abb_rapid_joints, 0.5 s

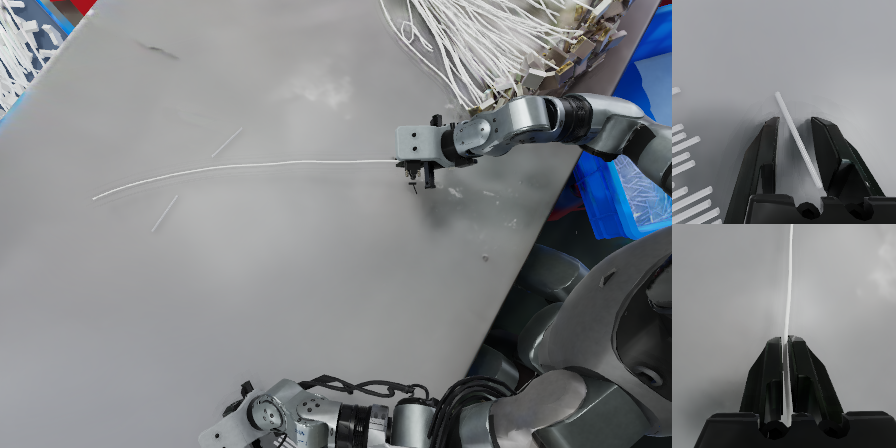R joints -60 -31 35 -3 50 71 -4, 337 -36 80, 48 35 -81, 70 -71 10, 3. L joints -32 44 24 45 -62 26 42, 250 473 11, 22 63 -74, 96 -29 4, 25. Camera 245 226 773, 14 -15 -98, -73 -68 0
T_ROB_R: MoveAbsJ [-60.4,-30.9,34.8,-3.3,50.3,71.3,-4.1], vmax, fine, tool0;
T_ROB_R: g_MoveTo 3.1;
T_ROB_L: MoveAbsJ [-32.4,44.0,23.6,44.9,-61.7,26.3,42.5], vmax, fine, tool0;
T_ROB_L: g_MoveTo 24.8;

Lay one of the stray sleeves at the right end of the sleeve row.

T_ROB_R: g_MoveTo 0.0;
T_ROB_L: MoveAbsJ [-33.4,44.0,22.9,47.0,-61.1,25.4,41.5], vmax, fine, tool0;
T_ROB_L: g_MoveTo 20.3;
